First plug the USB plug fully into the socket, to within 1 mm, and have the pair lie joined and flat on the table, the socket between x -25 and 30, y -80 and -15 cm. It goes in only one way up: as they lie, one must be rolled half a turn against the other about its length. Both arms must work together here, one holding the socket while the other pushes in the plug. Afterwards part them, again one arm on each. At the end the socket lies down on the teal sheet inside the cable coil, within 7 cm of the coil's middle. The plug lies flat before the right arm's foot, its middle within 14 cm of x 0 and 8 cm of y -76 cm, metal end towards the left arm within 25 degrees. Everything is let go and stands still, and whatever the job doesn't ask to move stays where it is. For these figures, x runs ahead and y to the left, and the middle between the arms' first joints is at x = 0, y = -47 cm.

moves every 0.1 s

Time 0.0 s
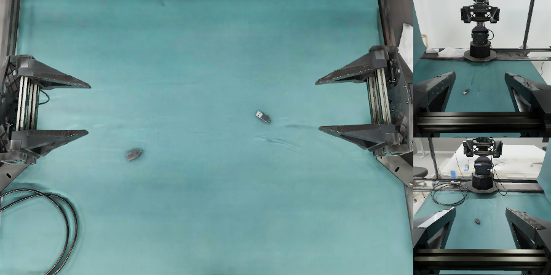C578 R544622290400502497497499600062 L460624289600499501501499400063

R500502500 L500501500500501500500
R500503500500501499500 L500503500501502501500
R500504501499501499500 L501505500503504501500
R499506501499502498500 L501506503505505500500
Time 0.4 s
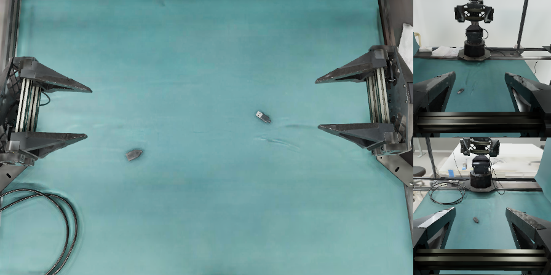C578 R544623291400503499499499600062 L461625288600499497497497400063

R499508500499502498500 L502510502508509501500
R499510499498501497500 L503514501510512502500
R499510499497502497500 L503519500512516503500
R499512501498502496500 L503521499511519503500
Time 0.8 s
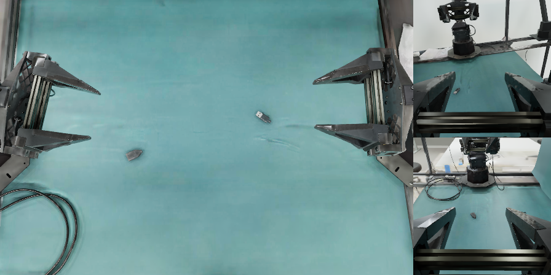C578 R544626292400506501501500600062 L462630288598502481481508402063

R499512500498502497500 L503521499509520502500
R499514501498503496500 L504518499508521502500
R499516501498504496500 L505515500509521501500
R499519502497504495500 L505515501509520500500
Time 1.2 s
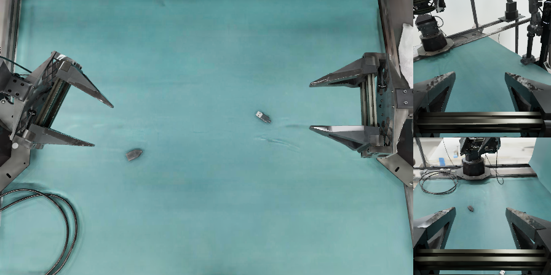C578 R544631293401511505505501600062 L462639287589510456454515412063

R499521503496505494500 L506515502509520500500
R499522504497505494500 L506515502509519500500
R499524503497505494500 L506515503509519500500
R499524503498504494500 L506516503509519499500
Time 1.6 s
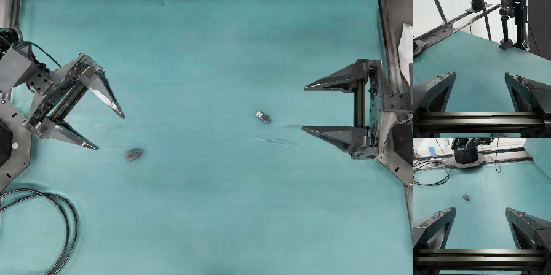C578 R543639294402518511512505599062 L464647286574517435433522429063

R499524503499504493500 L506516504509519499500
R499523503499504494500 L506516503509519499500
R499524502499504494500 L506516502510520500500
R500524502499505494500 L506516500510520500500
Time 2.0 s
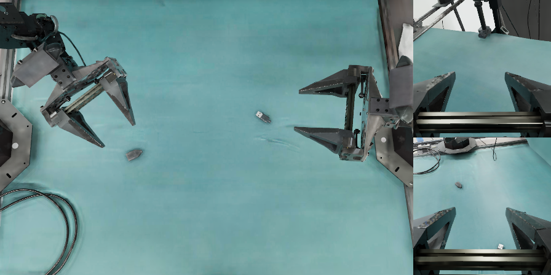C578 R543648296405526516518506598062 L465654286556526421417526450063

R500523502499505494500 L505516499510521499500
R500523502499504494500 L505516500509520499500
R499522503498505494500 L505515500509520499500
R500523503498505494500 L506515500509520499500
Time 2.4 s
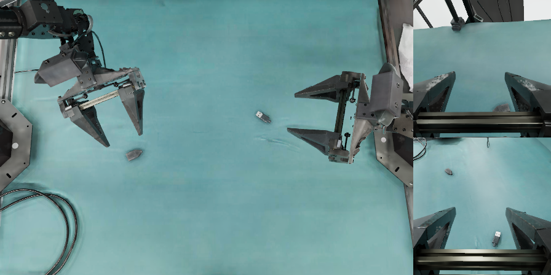C578 R542656298409534522526506596062 L466662286533536413407527476063

R500522503499504494500 L506514500509521499500
R500522503499504494500 L506514500509521499500
R500522503499504494500 L506513500510521499500
R500521503499504495500 L505514500510521499500
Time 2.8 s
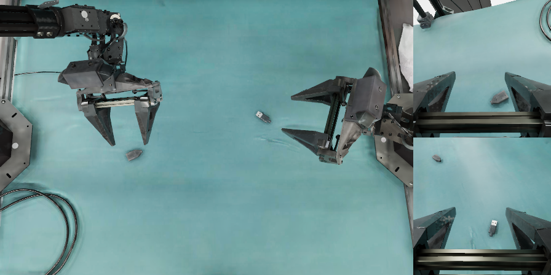C578 R542664299413542527532506595062 L467670286509546411403526504063

R498520502499504495500 L505513500509521498500
R498520502499504494500 L505512500509521498500
R497518501498504495500 L504512500509520499500
R496516501498504496500 L504511500509521499500
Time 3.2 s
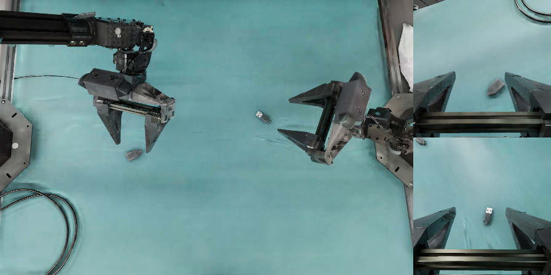C578 R543673301419550531538505592062 L468677285485554418407521531063

R494514501498504496500 L504510500509521499500
R494514501498505496500 L504509500508521498500
R494513502498505496500 L504509500508521498500
R495513502498505496500 L504508501508521498500
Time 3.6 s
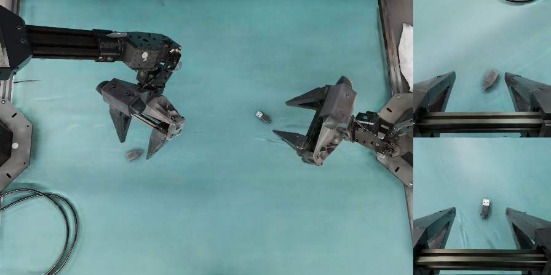C578 R542680302425556535544503590062 L468683285463562430419515556063

R494512502498505496500 L503508500509521499500
R494512502498505496500 L503507500509520499500
R494506502498504498500 L503501500505513498500
R495505502498503498500 L503499500504512497500
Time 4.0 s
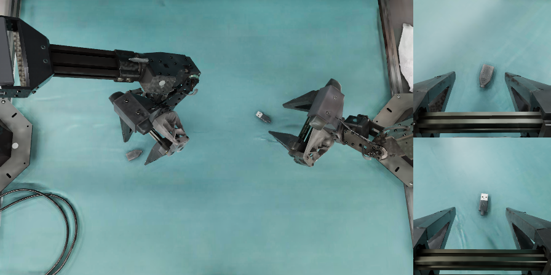C578 R541685302430561537548502587062 L467688285448566446432507573063

R495505502499503498500 L503500501504513497500
R495506503499504498500 L503500501505513498500
R495505502499503498500 L503499499505513498500
R495504502499503498500 L502498499504513498500
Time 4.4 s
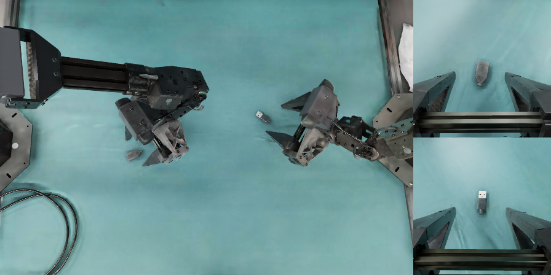C578 R541688303434565539552501585062 L467691285440568459444501583063

R495503502499503498500 L503497500503511498500
R495501501 L502496500503509498500
R495501500499502499500 L503495500503508497500
R495499501 L504494500501506496500
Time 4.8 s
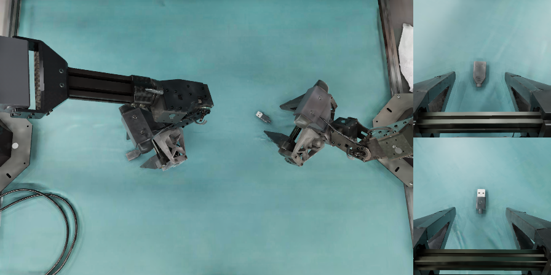C578 R540690303438567540554501584062 L466693285435569468454497589063

R495497501 L504493500500503497500
R496496501 L504492500499501497500
R496496500 L505491500499500497500
R496496500 L504492500499500497500
R496496500 L505491500499500496500
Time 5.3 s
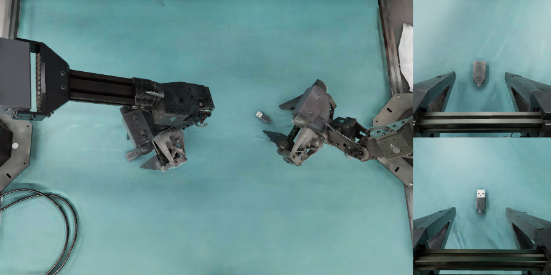C578 R540690303438567540555501583062 L466693285434569470455497589063

R497496500 L504492499499500497500
R498497500 L504493500
R498497499 L503494500
R498497500 L501497500
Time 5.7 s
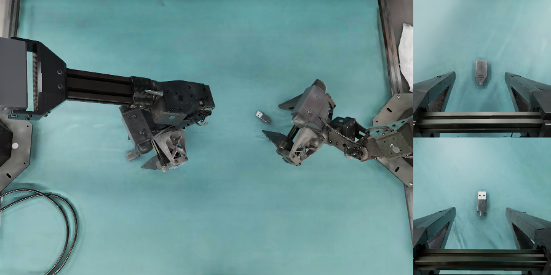C578 R539689303438567540555501584062 L467691285436570469455498589063

R499498500 L501498501
hold
hold
hold
hold
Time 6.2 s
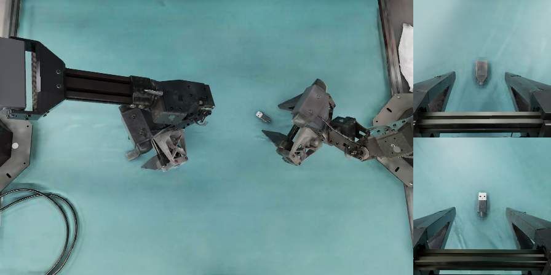C578 R539689303437567540555501584062 L467691285436570469455499589063

R498506502500500500476 L497504499500500500475
R495509504500501500476 L495507498500500499475
R495512505500502499486 L492509497500501500486
R496511506 L492509497
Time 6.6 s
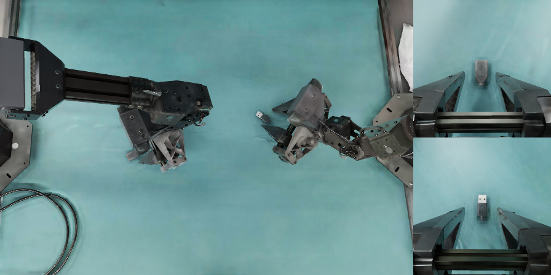C578 R538691304437567541555501583039 L466693285437571469455499589038

R497509505 L492509498
R497509504 L492509498
R498510503500502500500 L492509497
R498510503 L492510497
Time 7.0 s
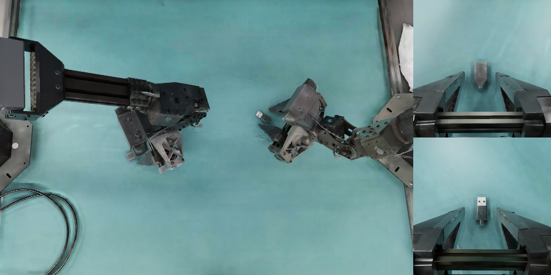C578 R536694305438567541556502583039 L465694285437572469455500590038

R499508502 L493509498
R500505502 L493507498
R501504501 L494506498
R501503502 L494505498
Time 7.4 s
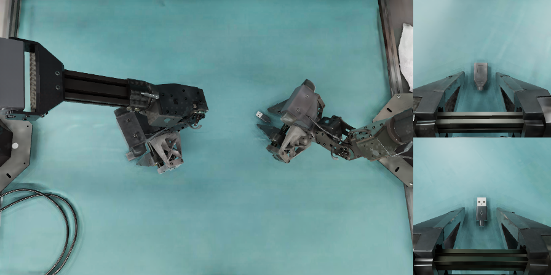C578 R536695306438567541557501582039 L465695285438572469456500590038

R500502502 L495505499
R501502502 L495505498
R501502501 L496504498
L497504499
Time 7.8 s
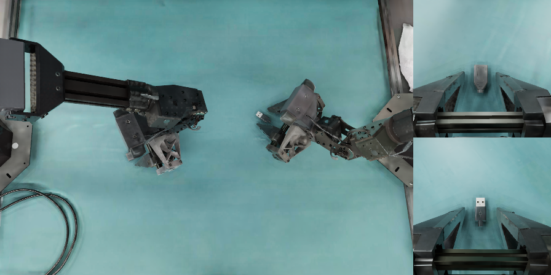C578 R536695306438567542557501582039 L464696284437571470456499590038

L497503500
L498502499
L499502500
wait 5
L499502500
L499502501
hold
L499499500
L498497500
L499496500
L499497501
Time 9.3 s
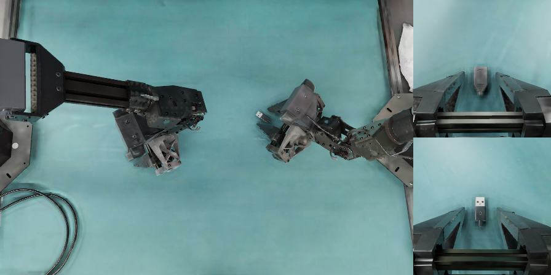C578 R536695306438567542557501582039 L464696284436571469456499590038

L500497501
L500497500
L500497500
L500497501
L501497501
L501497500
L501498500
L501498500
L501498500
L501498500
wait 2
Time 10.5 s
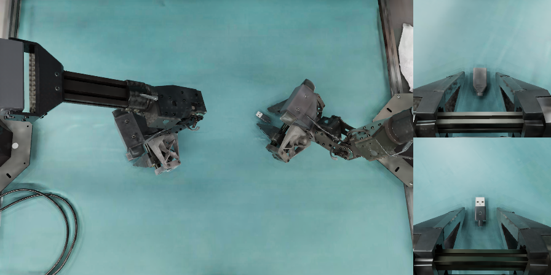C578 R536695306438567542557501582039 L463695284436571470456499590038

hold
hold
R500499499500500500462 L500500500500501500462
R500499499500500500462 L500500500500501500462
R500500500500500500476 L500501500500500500477
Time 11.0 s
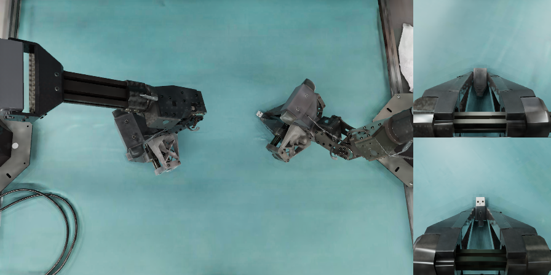C578 R536696306439567542558502582013 L463695284436571470456499590016

R500500500500500500488 L500500500500500500484
R500500499501499500488 L500500500500500500484
R500500500501500500488 L501500500500500500484
R500494499501499499490 L501493500501497500490
R499486499502499499490 L501485500503494501490
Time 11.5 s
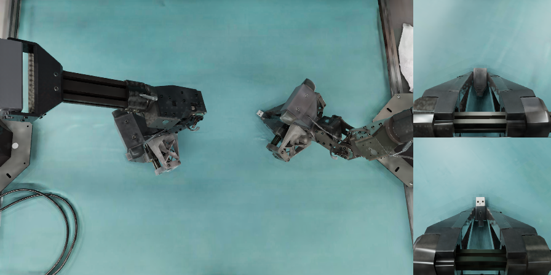C578 R537695307440567543558499582013 L463694284436571470455498589016

R498481497506498499490 L502480500506488501490
R497478496509498499490 L502479500507484502490
R496477495510497499490 L502480501508481504490
R495476495511497499490 L502480502507479505490
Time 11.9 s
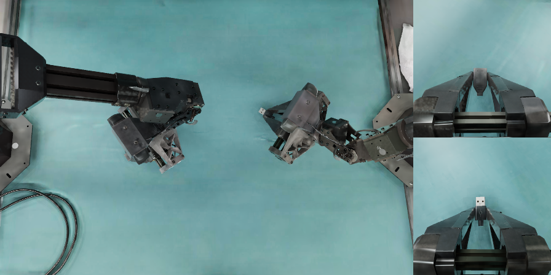C578 R537688306440564549554487583013 L464687283440572465439488579016

R495476495511498498490 L503480503507479505490
R494476494511497498490 L503480502507479505490
R494476494511497499490 L505479502507479506490
R494476493511497499490 L505480501506480506490
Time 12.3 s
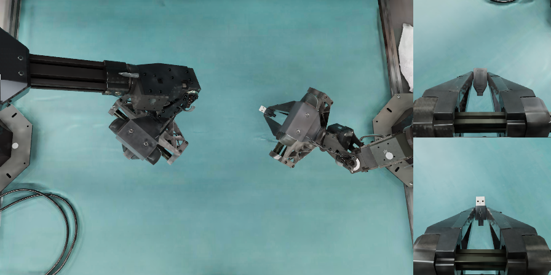C578 R536681305441559556550472582013 L465680283444572458423475559016

R494475492511497499490 L507480502505480506490
R494475492511497499490 L509479502505479506490
R493476491511497499490 L510479503504479506490
R492476491512497498490 L511479503504479506490
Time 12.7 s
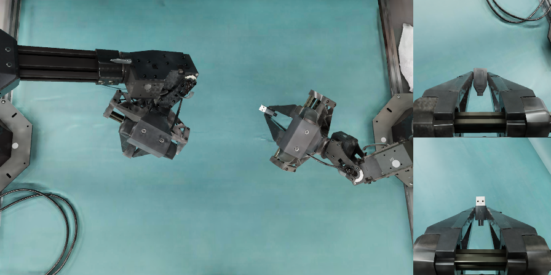C578 R535674303441552562545458579013 L467673282449570450414463536016

R492476489512497498490 L511478502504479506490
R492476489511497499490 L512478502503479507490
R492476489511496499490 L513478502502479507490
R492476489511496499490 L513479503501479507490
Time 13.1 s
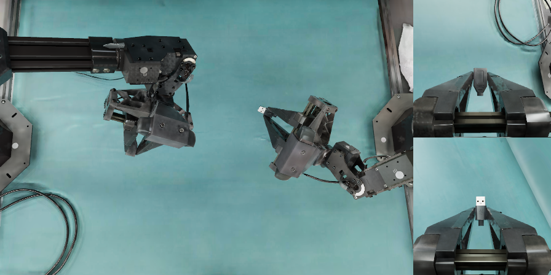C578 R533667300441545567539444573013 L469666282454567442413452512016

R491475490511496499490 L513479502501480507490
R491476489511496499490 L513479502501480506490
R491477489512497498490 L514478502500480506490
R491477488511497498490 L515479502499479507490
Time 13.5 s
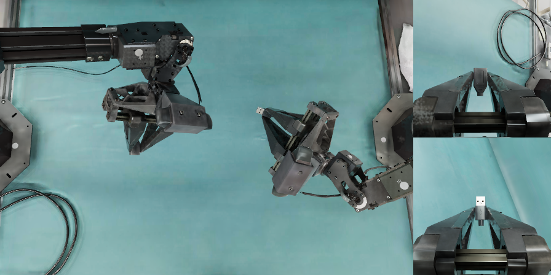C578 R531659298440537571534431564013 L472660281462564433419442490016

R490478487511496499490 L515479503498479507490
R490480487511496498490 L515479503497479506490
R489480488512496498490 L515479502497479506490
R489480487512496498490 L516479502497479505490
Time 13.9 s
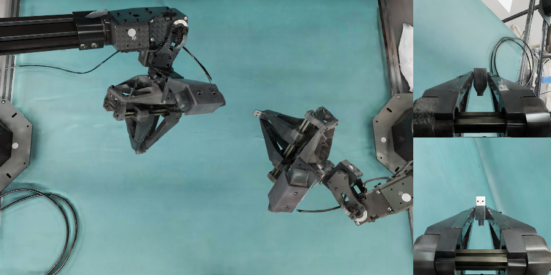C578 R529653295439529573528421555013 L476654281473559424432432472016

R489480487513495498490 L516480503496479505490
R489480487512495499490 L516481502495479505490
R488481487512495499490 L516482503494478506490
R488481488512496499490 L515483502494478506490
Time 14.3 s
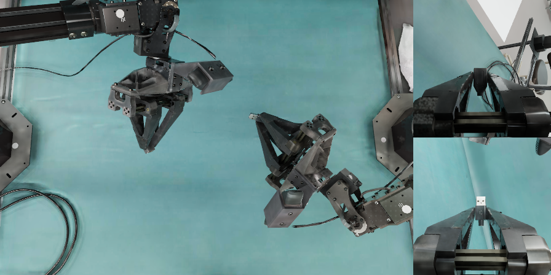C578 R526647292436520575522412543013 L480648280487554417447425460016

R488481487512496498490 L514484503494478505490
R488481487512495498490 L514483503493479505490
R488482487512495498490 L515485503492478505490
R488483487512495499490 L515485504492478504490
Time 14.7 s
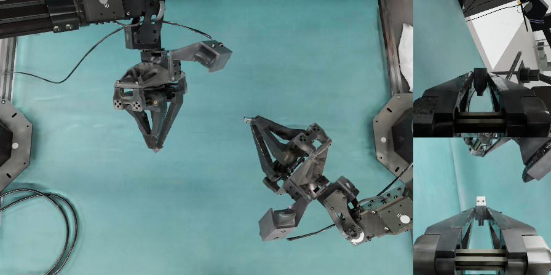C578 R523642289434512574516406529013 L484643280504547412465418455016

R488483488512496499490 L515486504492478503490
R488484488512496499490 L515486504491478503490
R488484489512495499490 L515487504491478503490
R488485489512495498490 L515488505491478502490
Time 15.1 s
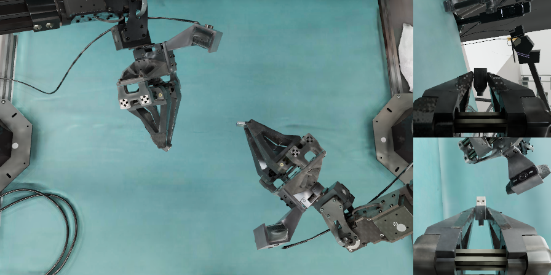C578 R519638286431503573511402515013 L488638280524539411481412456016

R488485489512495498490 L516488505490477501490
R487486490512495499490 L515490506490477502490
R487487491512495499490 L515490507490477501490
R487487492512496499490 L515491506490478500490
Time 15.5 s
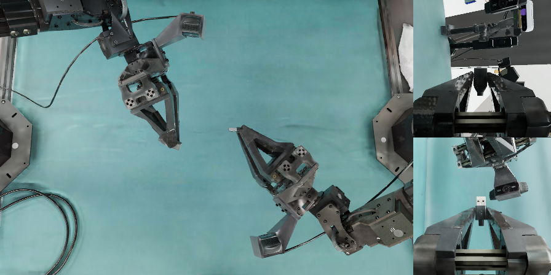C578 R516635283427496569506400499013 L492635280545530416494407463016

R488487494511496499490 L515492507490478499490
R488489496511496499490 L514493507490479500490
R491491498507498500490 L511496506493485500490
R491493498507498499490 L509497504494487499490
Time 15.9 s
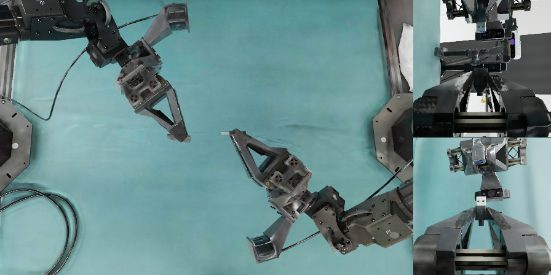C578 R513632281425490565503401487013 L496632281562523425501404472016

R491492497507497499490 L510497502493486499490
R490492499506498500490 L510498502494487499490
R489493500504499501490 L511498502496491498490
R490494500 L510499503498494498490
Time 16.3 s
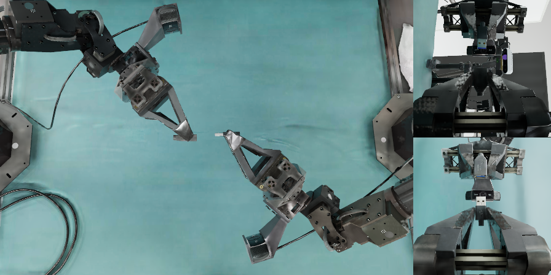C578 R511631281423486563501402480013 L498631281571517432503402479016

R493495499 L507501502499496499490
R496495500 L504502502
R497496500 L503502502
R497496500 L503502502
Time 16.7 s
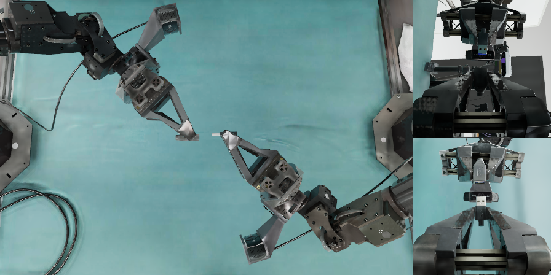C578 R510631281423486563501402479013 L499631281573516433503402480016

R498497499 L503502502
R499498500 L503502502
L502503501
L502502501
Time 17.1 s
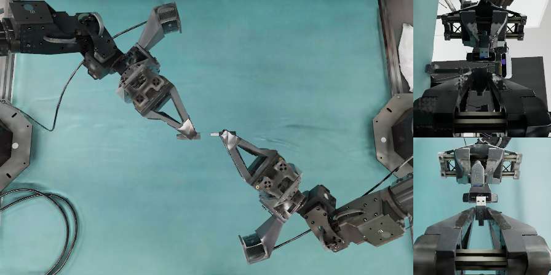C578 R509630281423485562502402479013 L499631282573516434503402479016

L502502500
hold
hold
hold
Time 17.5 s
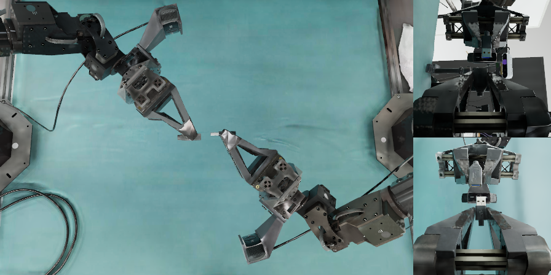C578 R509630281423485563502402480013 L499631282573516434503402479016

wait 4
R498502499
R496504498
R494506498
R495506498
R495504498
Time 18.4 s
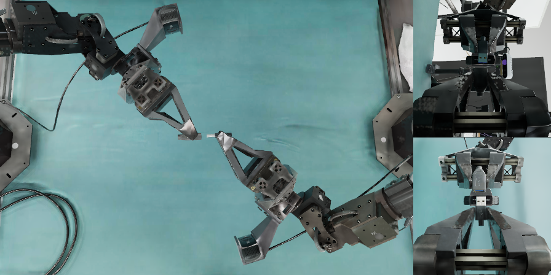C578 R508632280423485563502402480013 L499631282573516434503402479016

R495502499
R496501499
R497501500
R498502499
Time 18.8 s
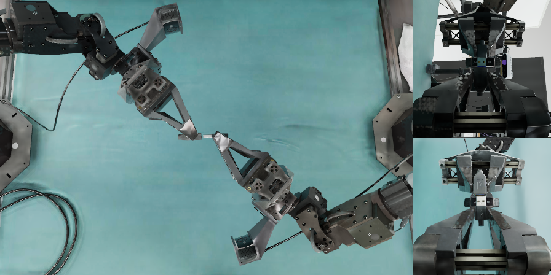C578 R507632280423485563503402480013 L499631282573516434503402479016

R499502499
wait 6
R500500500
R499499500
hold
hold
R499500500
R499500501
R499499500
R498500500
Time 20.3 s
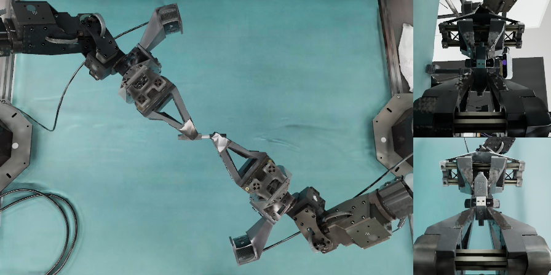C578 R506632280423485563502402480013 L499631282573516434503402479016

hold
R498500500
R498499499
R497499499
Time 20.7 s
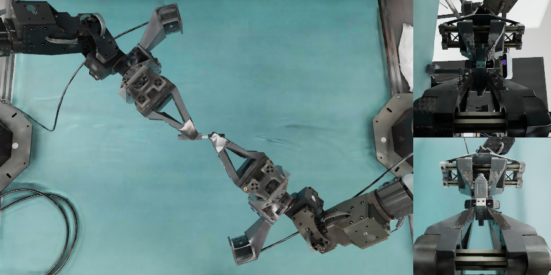C578 R505632280423485563502402480013 L499631282573516434503402479016

R496500500
R495500500
R494500499
R494499500
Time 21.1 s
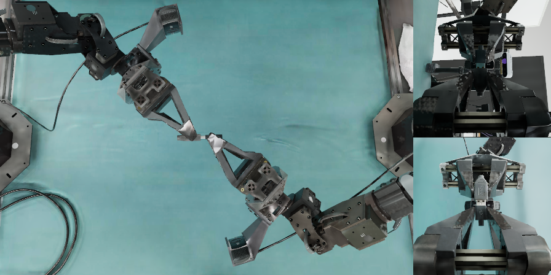C578 R504632280424485563502402480013 L499631281573516433503402479016

R496499501
R497499501
hold
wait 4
R499500500500499500524
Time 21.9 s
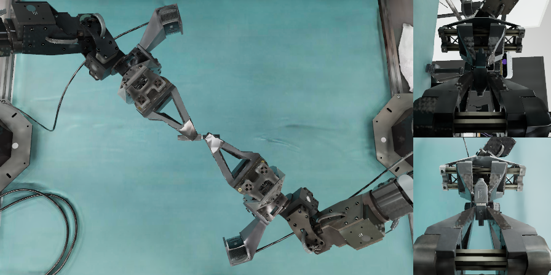C578 R504632280423485563502402480015 L499631281573516434503402479016

R499499500500499500524
R500499501500500500518
hold
hold
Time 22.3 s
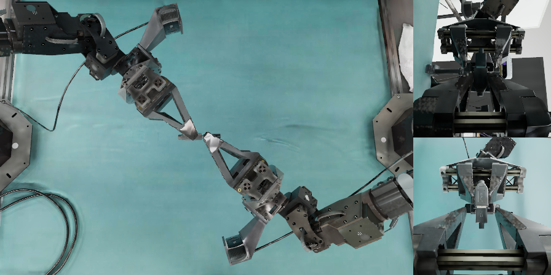C578 R503632280423486562502402480036 L499631282573516434503402479016

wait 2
R504505501496501500500 L499506501504501500490
R506511501491501501500 L498511501507501500490
R509518501484502502500 L497520502512502499490
R511525500479501501500 L497526502515503499490
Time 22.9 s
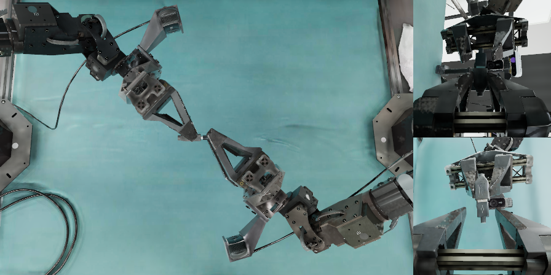C578 R505636282425493566503400493036 L499635282572522434501405469016

R511529499478501501500 L496531502517503499490
R511529500477501501500 L495533501517503500490
R510528501477502501500 L494535502517503501490
R509527501477502501500 L493536501517503501490
